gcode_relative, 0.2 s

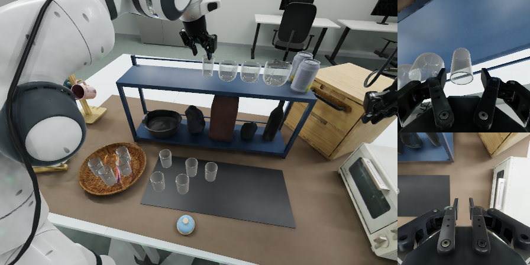R 438 -373 404, 26 2 -97, 5 -100 0, 22. L 674 146 450, 44 -15 -89, 36 93 2, 62. Camera -36 26 700, 72 13 -68, 19 -98 2

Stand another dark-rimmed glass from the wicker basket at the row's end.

T1 G91 G1 X0.0 Y0.0 Z0.0 A0.0 B0.0 C0.0 S21.7
T2 G91 G1 X-24.3 Y16.1 Z-3.1 A1.1 B2.3 C-7.0 S61.8
